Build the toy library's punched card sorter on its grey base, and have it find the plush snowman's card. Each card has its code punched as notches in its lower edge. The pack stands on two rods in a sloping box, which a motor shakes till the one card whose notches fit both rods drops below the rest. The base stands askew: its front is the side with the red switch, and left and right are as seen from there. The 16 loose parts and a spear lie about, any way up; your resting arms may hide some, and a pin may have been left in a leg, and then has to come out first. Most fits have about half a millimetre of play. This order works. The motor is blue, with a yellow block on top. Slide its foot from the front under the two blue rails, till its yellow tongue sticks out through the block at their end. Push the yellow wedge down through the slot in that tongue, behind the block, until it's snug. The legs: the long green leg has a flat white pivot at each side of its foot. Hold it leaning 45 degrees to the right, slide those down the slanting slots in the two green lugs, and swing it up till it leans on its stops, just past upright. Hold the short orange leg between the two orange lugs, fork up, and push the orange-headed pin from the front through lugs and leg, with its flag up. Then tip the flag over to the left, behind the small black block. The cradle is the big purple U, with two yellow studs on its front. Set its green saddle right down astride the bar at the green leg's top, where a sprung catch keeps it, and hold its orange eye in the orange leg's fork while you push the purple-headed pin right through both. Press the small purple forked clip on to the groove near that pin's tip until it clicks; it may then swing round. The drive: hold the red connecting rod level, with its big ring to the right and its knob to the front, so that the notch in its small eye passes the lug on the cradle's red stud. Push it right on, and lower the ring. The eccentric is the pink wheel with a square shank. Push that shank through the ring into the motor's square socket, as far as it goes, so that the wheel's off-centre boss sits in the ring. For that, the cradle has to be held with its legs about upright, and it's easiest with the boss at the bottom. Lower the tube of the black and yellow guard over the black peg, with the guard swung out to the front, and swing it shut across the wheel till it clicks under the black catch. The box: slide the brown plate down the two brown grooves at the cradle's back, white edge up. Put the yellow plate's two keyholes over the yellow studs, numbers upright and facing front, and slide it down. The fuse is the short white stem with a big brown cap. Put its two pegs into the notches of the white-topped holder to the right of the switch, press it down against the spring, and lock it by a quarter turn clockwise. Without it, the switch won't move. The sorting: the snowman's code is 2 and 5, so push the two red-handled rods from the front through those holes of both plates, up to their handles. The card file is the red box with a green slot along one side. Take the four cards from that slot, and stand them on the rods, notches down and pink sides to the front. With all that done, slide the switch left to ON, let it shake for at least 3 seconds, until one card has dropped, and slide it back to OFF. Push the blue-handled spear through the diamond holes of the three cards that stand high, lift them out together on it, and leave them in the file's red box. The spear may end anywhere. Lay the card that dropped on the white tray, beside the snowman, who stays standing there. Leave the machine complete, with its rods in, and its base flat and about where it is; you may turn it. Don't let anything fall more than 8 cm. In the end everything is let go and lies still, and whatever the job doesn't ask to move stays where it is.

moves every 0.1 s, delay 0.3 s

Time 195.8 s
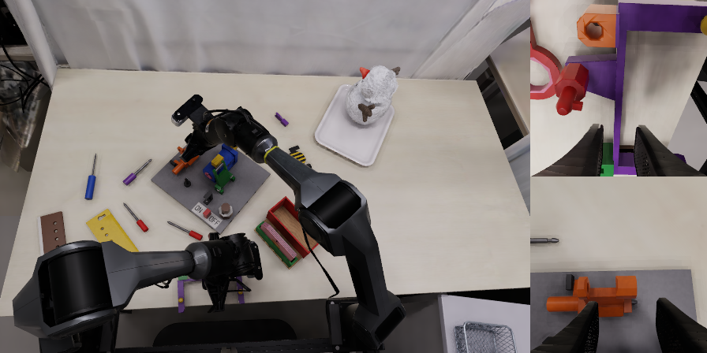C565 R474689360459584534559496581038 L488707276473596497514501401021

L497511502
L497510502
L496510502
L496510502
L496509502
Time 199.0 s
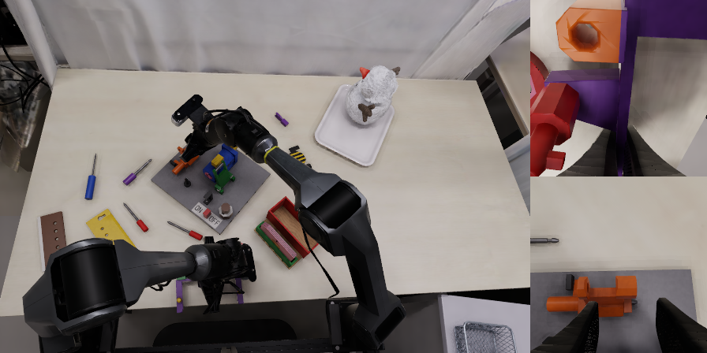C565 R474689360459584534559496581038 L484709276474596495519500402005

L490495496487481493496
L492495497487481492496
L496494498488480490496
L498494500489480490496
L499494501490480490496
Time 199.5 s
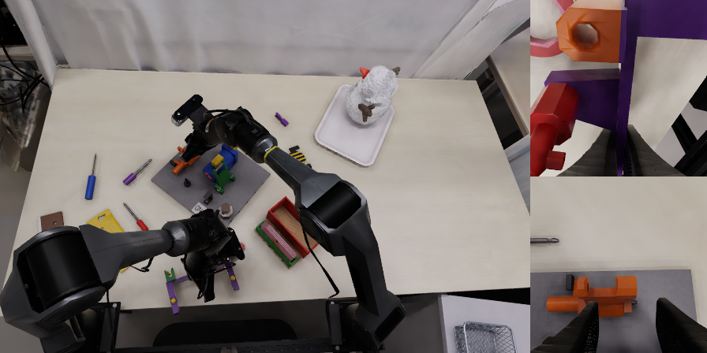C565 R474689360459584534559496581038 L479707276483595475542484411005

L500494501491480490496
L501493502491479490496
L502492503491479489496
L503492504492479490496
L503492504492478490496
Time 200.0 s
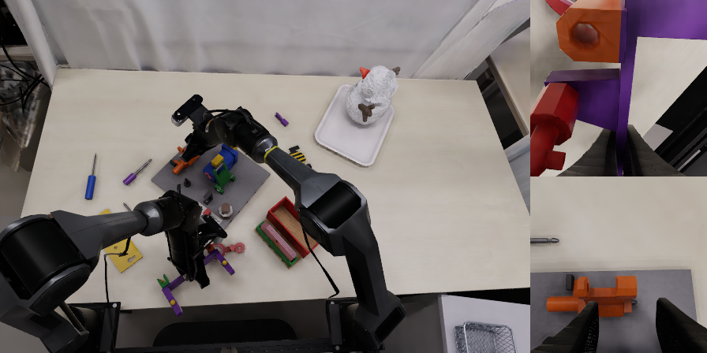C565 R474689360459584534559496581038 L476706276503591460564467431005

L503492505493478490496
L504492505493478490496
L504491507493479490496
L504491509493478490496
R492496492499500503500 L504491510494478490496
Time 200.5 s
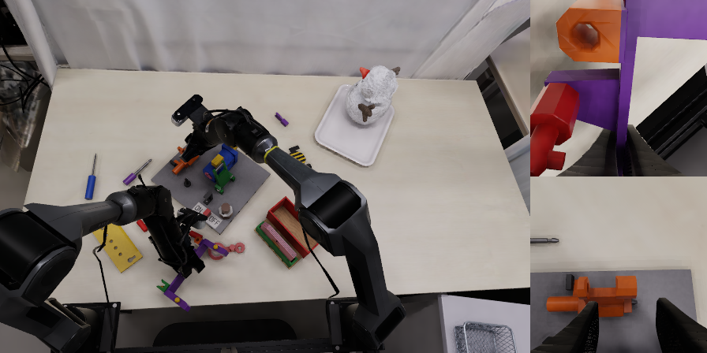C565 R474689360459584534559496581038 L476705278527585454578453459005

R485490484499500506500 L504490511494478490496
R479484474498500509500 L504490511495480491496
R474480467497500512500 L503490512496482492496
R474480466497500513500 L503491510497485492496
R475480464496501513500 L503491510498486492496
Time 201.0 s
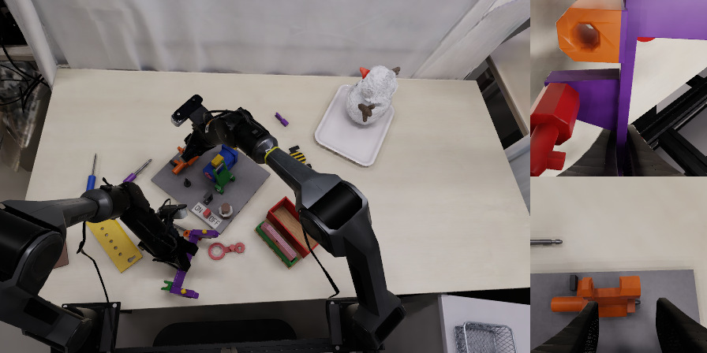C565 R472687357456583534559499581038 L475703282549577459581442490005

R478479463496502513500 L503491510498486492496
R478478462496502514500 L503491511498486493496
R484484473497502510500 L503491509499490494496
R486484472496503510500 L502491509499490494496
R488483468495503511500 L501491511499488494496
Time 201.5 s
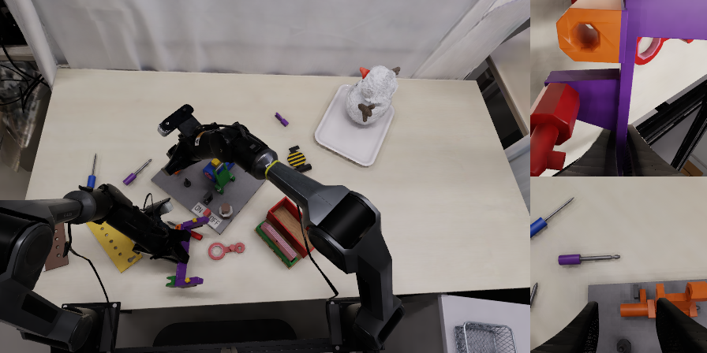C565 R463678343443576530559513580038 L475702285562571468577437510005

R487479462494504513500 L501490512499486493496
R489484471496503510500 L502491509499490494496
R492484470495504510500 L502491509500491494496
R495483466494505511500 L501491510500490494496
R495481460493506513500 L500491512500488493496
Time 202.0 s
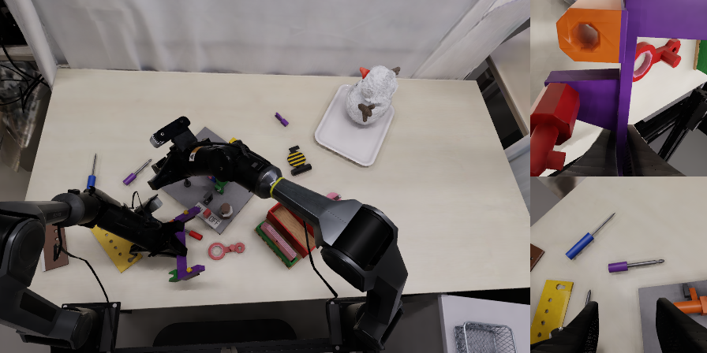C565 R458671331434569528559525577038 L474701289570568477571435525005

R495485470495504510500 L501491509500492494496
R500486470494505510500 L501491508501493495496
R504487467493507511500 L501491507501494495496
R507487464492508511500 L501492507501493495496
R511488461491509511500 L503492506501496495496
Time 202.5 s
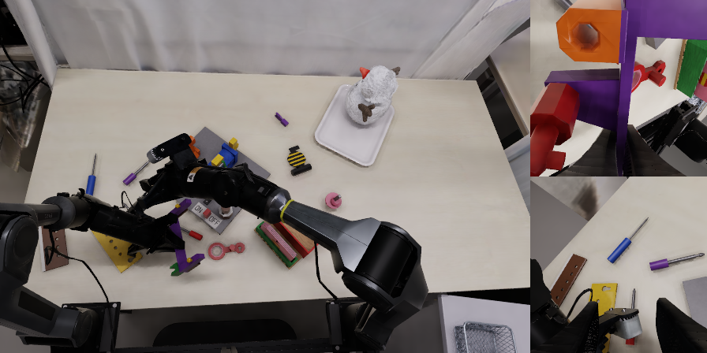C565 R457664318426562527559539571038 L472700293575565486565433535005

R516490461490510511500 L504492504502498496496
R517493466490510510500 L504492502502500496496
R521499469490511508500 L504493502501500496496
R526505470489512507500 L504493502501500496496
R527509472489512505500 L504493501501500497496
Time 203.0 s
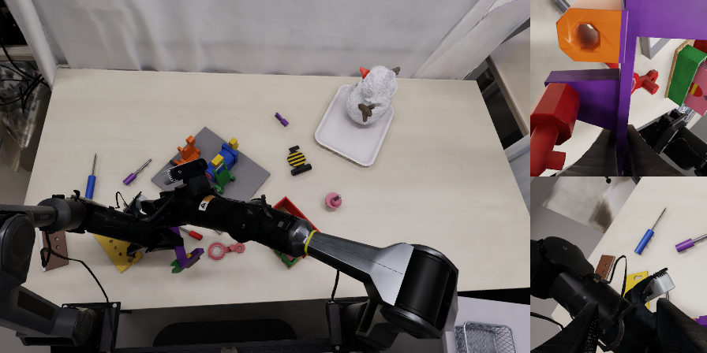C565 R462658302421554530560557556038 L471700294576564490562432539005

R528516475489511502500 L503494501501500497496
R529522478490511500500 L502496501
R531528479490511498500 L501497501
R523522485493508498500
R523522488495507497500
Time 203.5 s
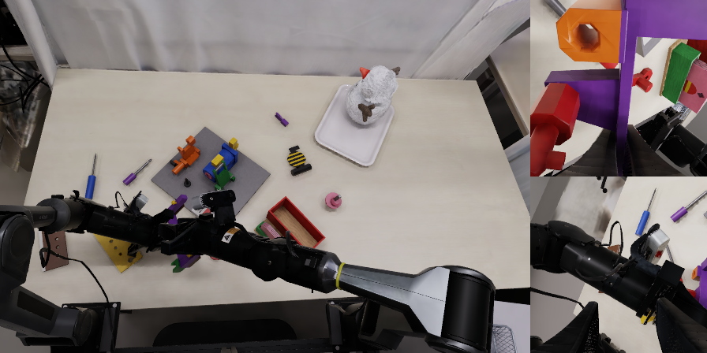C565 R472662293422553533563567539038 L472698294578562491560430539005

R522521489495506497500
R523522489495507497500
R521520490495506497500
R516515492496505497500
R514513494497504498500
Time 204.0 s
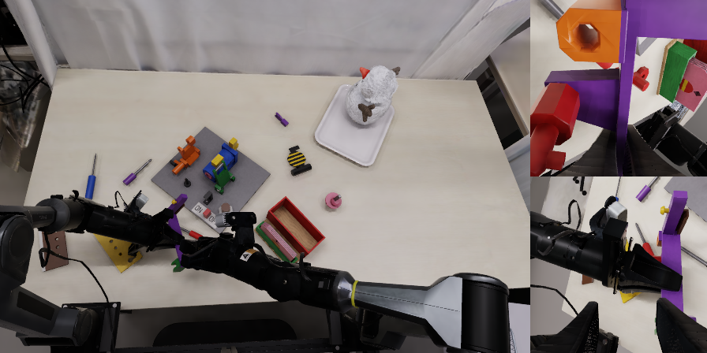C565 R481670288428559536568568526038 L472698294578561491560430538005

R513512495498503497500
R512512496499502497500
R511510496
R511510496499502498500
R511509496
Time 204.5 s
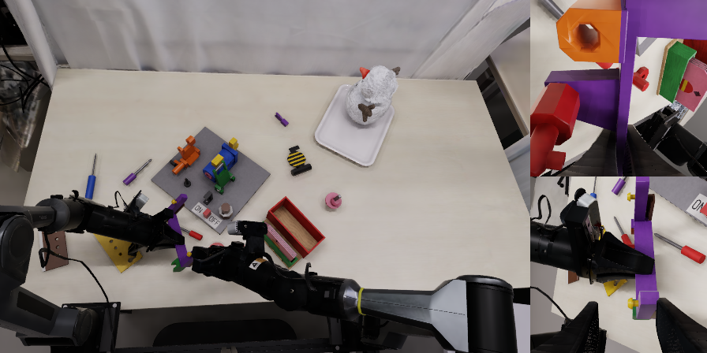C565 R486674286431562537571568518038 L472698294578561491560430538005

R510509496500501498500
R508508496
R506506497
R505504498
R504503498
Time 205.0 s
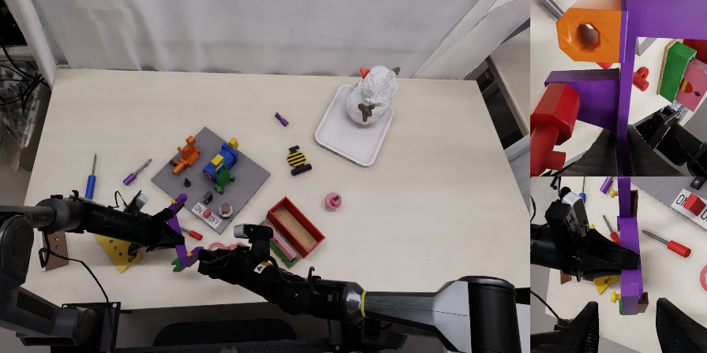C565 R489677285433564538572567515038 L472698294578561491560430539005

R504503499
R504504499
R503503499
R501502499
hold
hold
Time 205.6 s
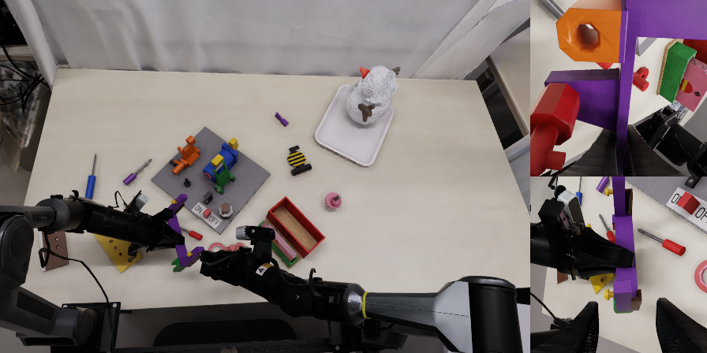C565 R490678284433564538573567516038 L472698294578561491560430539005

hold
R497503503
R493505505
R488509507
R485510508
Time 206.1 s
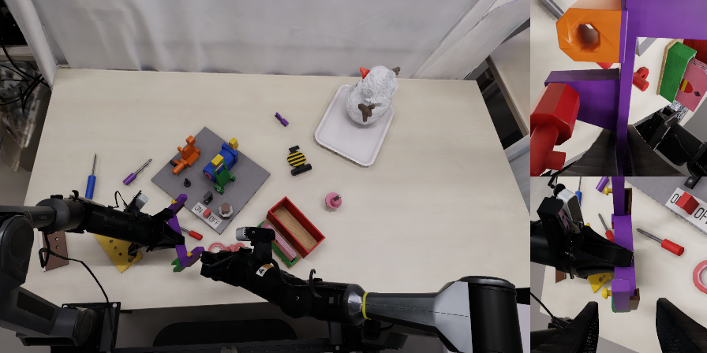C565 R490677284433564538573566517038 L472698294578561491560430539005

R485507508499501500500
R487505508
R489504508
R490504507
R492502506
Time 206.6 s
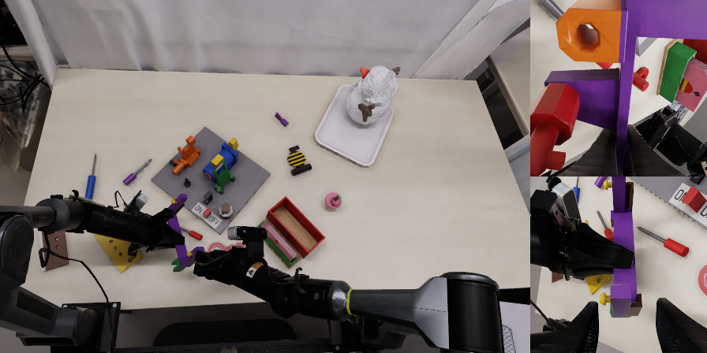C565 R486682286434565538574566517038 L472698294578561491560430539005

R492502506
R492503507
R491504508
R493502508
R495500507
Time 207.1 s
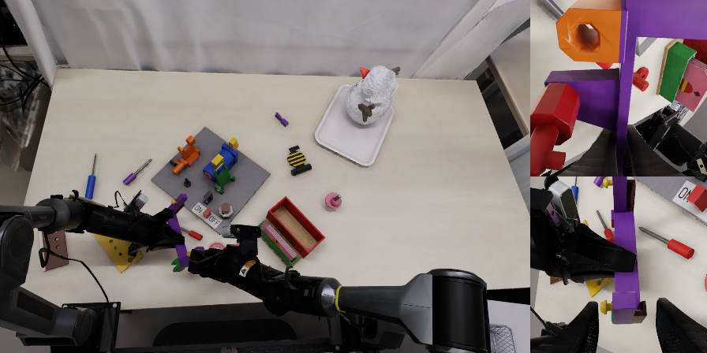C565 R483684287434565537574565517038 L472698294578561491560430539005

R496499506
R497499505
R497499505
R497499505
R498499504
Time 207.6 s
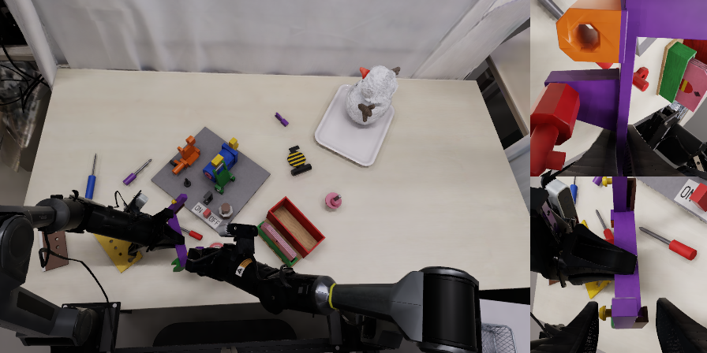C565 R482684287434565537574565517038 L472698295578561491560430539005

R499499503
R499499501
hold
hold
hold
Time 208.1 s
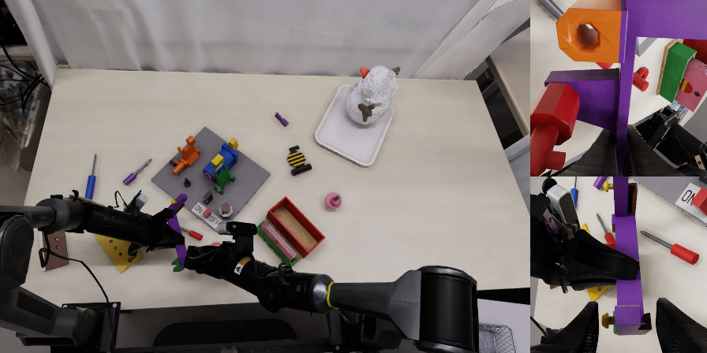C565 R482684288434565538574566516038 L472698295578561491560430539005

hold
R500501500499500500462
R500501500499500500462
R500501500499500500477
R500500499500500500486
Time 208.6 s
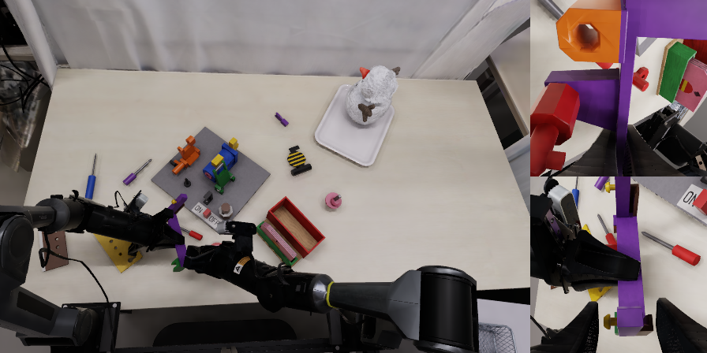C565 R482684288434565538574566516019 L472698295578561491560430539005

R500500499500500500486
R500500499500499500486
hold
hold
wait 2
L501500500500500500514
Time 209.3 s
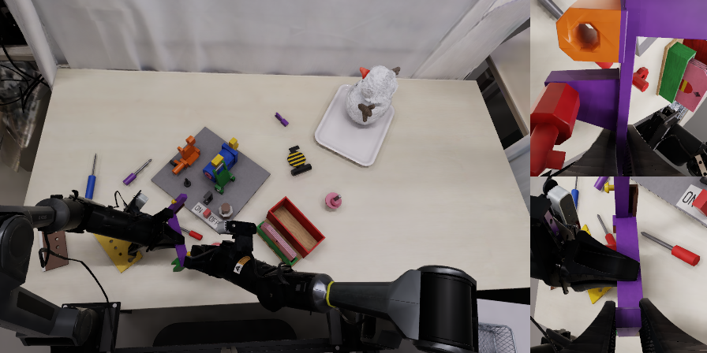C565 R482684289434565538574566516015 L472698295578561491560430539005

L501501500500500500511
L500501500500500500507
hold
hold
hold
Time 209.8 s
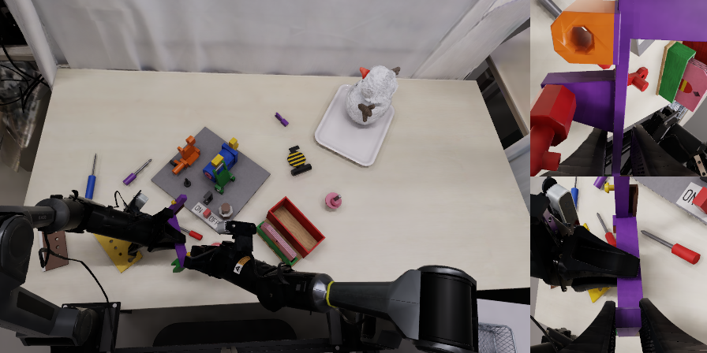C565 R482684288434565537574566516015 L472698295579561491559429539016

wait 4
L490493501
L480486501
L470477505504501503500
L465473506507503506500
L467476509512503511500
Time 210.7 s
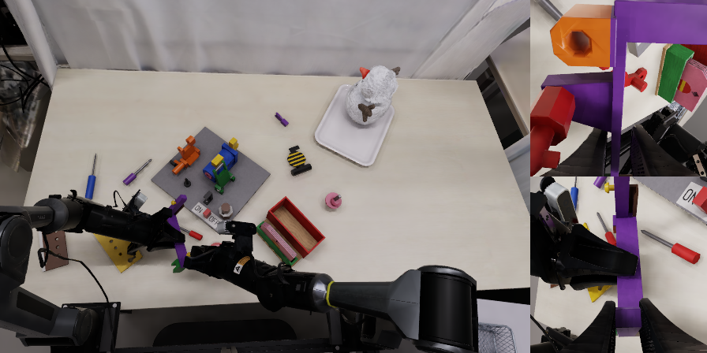C565 R482684288434565537574566516015 L470696295579561492559429538016

L470481510515503515500
L469490511516502518500
L465496512515501520500
L459505514514499523500
L455510515512498525500
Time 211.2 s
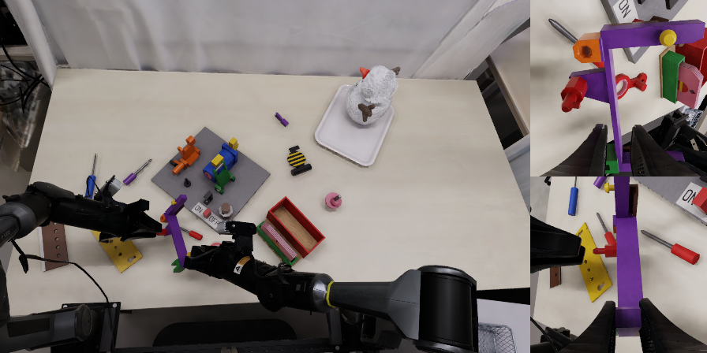C565 R482684288434565537574566516015 L458687299570572500570432524016

L467509511508498518500
L467510511507497517500
L463512512507497518500
L466510511507497517500
L463511512507498518506
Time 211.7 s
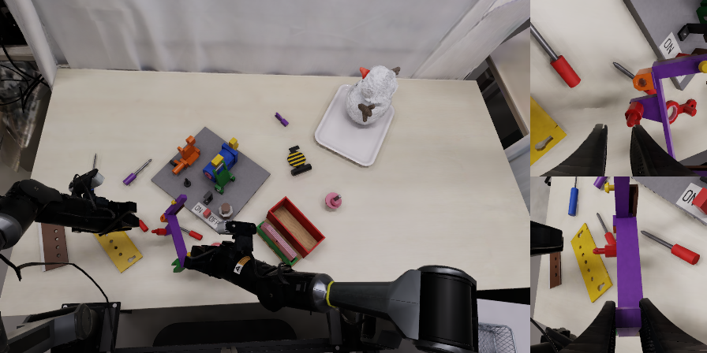C565 R482684288434565537574566516015 L444690303549587510585450515016

L459512512507498519506
L463510510506498517500
L461511511507498518500
L458512511507499519500
L463510509506499517500
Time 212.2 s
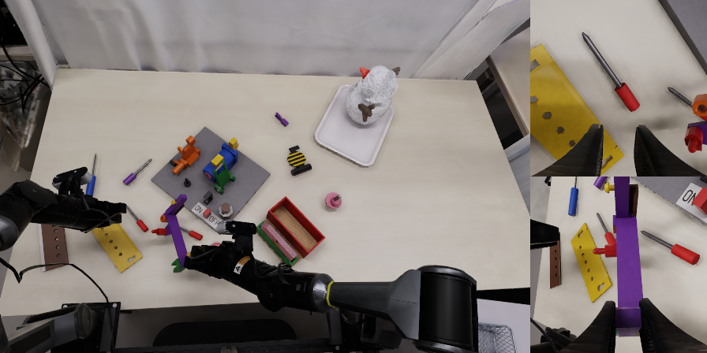C565 R482684288434565537574566516015 L430694307526595519595472512021

L461509511506501518505
L459508513507502520506
L465507511507501516500
L464505514508503517500
L462505517510505519500
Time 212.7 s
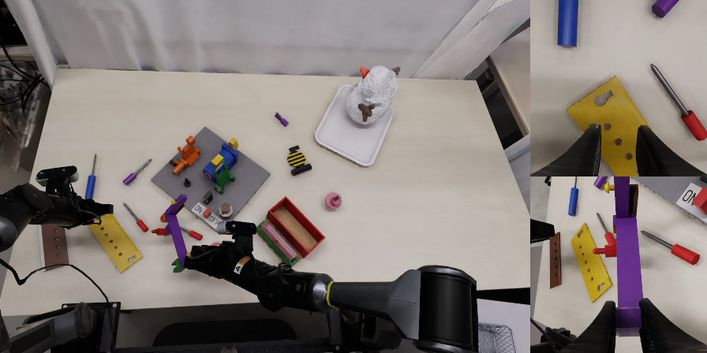C565 R482684288434565537574566516015 L415698311503596526600494508026

L461503521512508521505
L462501524513510521505
L469499527514513519506
L476497529515514517500
L486497530515517515505
